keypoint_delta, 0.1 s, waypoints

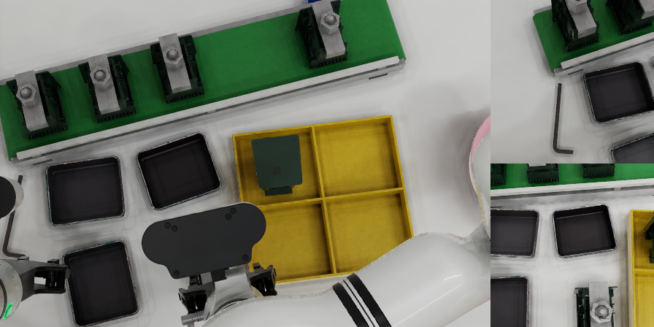R -19 841 81, -7 95 29, 97 0 25, 61. L -216 832 95, 2 97 25, 100 0 -8, 24. Camera 950, 0 97 24, 100 0 0

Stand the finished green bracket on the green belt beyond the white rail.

R487502494496500499505500499 L490500499494500498503499499
